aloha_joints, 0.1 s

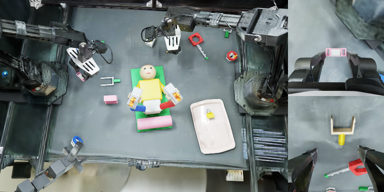R joints -27 26 -1 -5 74 -25, 196 -103 49, 1 -19 -98, 100 2 1, 62. L joints 20 -11 50 -7 63 -25, 35 300 50, -20 19 -96, 66 75 1, 46. Camera -292 25 909, 28 0 -96, 5 -100 1
[0.356, -0.184, 0.881, -0.124, 1.097, -0.436, 0.65, -0.466, 0.458, -0.013, -0.089, 1.286, -0.433, 0.88]

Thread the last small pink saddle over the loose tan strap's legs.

[0.356, -0.184, 0.881, -0.124, 1.097, -0.436, 0.00, -0.480, 0.436, -0.004, -0.090, 1.280, -0.438, 0.90]
